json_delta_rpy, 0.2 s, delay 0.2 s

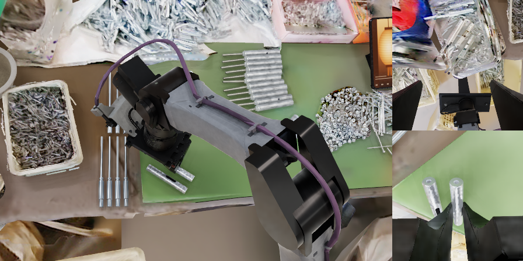R 289 -116 19, -1 -2 -100, 83 -56 0, 12. L 272 355 315, 46 -1 -89, 1 -100 1, 87. Camera -1 1 870, 38 -18 -91, -7 -98 17

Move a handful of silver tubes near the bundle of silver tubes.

{"right": {"grip": 0.31}}
